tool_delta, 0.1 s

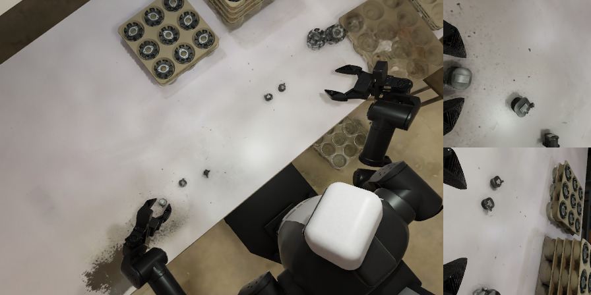R 433 981 384, -70 59 40, 51 2 86, 92. L -261 1119 -119, 22 82 53, 93 -1 -36, 57. Camera 1141, 0 99 11, 100 0 0

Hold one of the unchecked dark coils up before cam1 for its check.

L500499501500500500457
